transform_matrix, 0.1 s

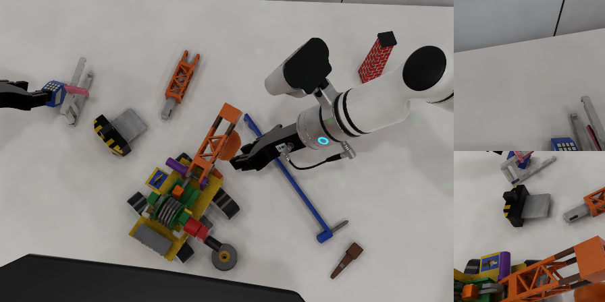R 371 -74 58, 8 61 -79, 74 -57 -37, 26. L 491 263 75, 51 -33 -79, -42 -90 10, 40. Camera 97 -34 756, 38 -2 -93, -4 -100 0
right matrix: 0.671 0.738 0.075 0.371 0.555 -0.567 0.609 -0.074 0.492 -0.367 -0.789 0.058; gripper: 0.026
left matrix: 0.748 -0.421 0.513 0.491 -0.282 -0.901 -0.328 0.263 0.600 0.101 -0.793 0.075; gripper: 0.040

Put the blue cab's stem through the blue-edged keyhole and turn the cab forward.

right matrix: 0.671 0.738 0.075 0.371 0.555 -0.567 0.609 -0.074 0.492 -0.367 -0.790 0.058; gripper: 0.025
left matrix: 0.747 -0.425 0.511 0.492 -0.286 -0.900 -0.330 0.260 0.599 0.100 -0.794 0.069; gripper: 0.039
